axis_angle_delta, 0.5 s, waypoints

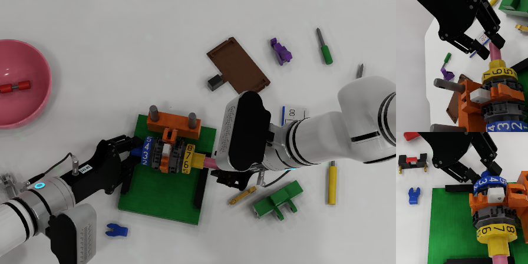R 352 -48 72, 14 47 -87, 96 -29 0, 26. L 383 83 68, 52 -69 -50, -57 16 -81, 29. Camera 102 9 1035, 30 -3 -95, -9 -100 0

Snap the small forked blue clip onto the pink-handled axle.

right position: -1.2 -0.1 2.6; rotation: -0.30 -0.41 -0.86 0.2; gripper: 2.6
left position: -1.4 2.2 1.7; rotation: 0.57 -0.23 -0.79 0.3; gripper: 2.7
